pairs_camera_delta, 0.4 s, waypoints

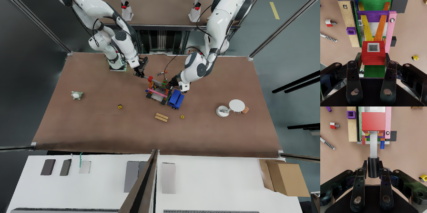R -163 -279 903, 19 38 90, -43 86 -28, 24. L 67 -181 861, -45 6 89, -44 85 -28, 41. Camera 1053, 0 -31 -95

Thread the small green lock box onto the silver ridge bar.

R: position x=+0 y=-1 z=-1 rotation rx=+0.2 ry=-0.2 rz=-0.2 grip=-24 | L: position x=-1 y=+3 z=-1 rotation rx=-0.9 ry=-0.2 rz=-0.5 grip=-40
